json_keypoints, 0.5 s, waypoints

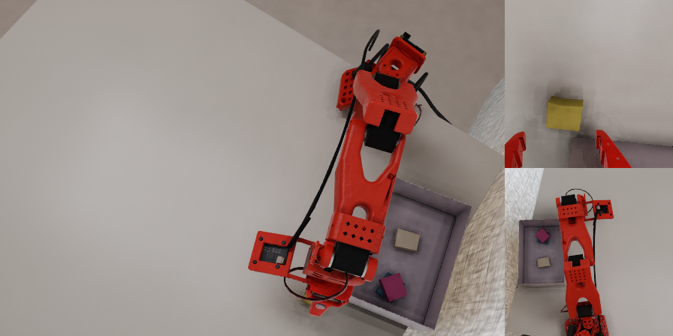R 238 106 40, 1 -5 -100, -92 -40 1, 46. Camera 358 96 766, -23 -20 -95, -66 75 0
{"arm": {"points": [236.5, 111.1, 160.4, 267.6, 118.8, 40.2, 207.6, 92.5, 40.8]}}

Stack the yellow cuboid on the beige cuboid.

{"arm": {"points": [237.6, 111.9, 137.5, 271.9, 120.6, 18.1, 210.6, 94.5, 17.1]}}
